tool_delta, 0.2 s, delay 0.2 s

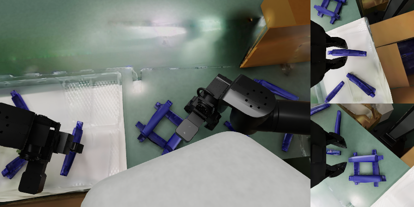R 147 807 197, 0 100 -1, -76 0 65, 57. L -268 790 98, 0 100 0, -98 0 20, 31. Camera 869, 0 95 30, 100 0 0

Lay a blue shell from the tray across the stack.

R464495497499499502501 L479437499500500472469
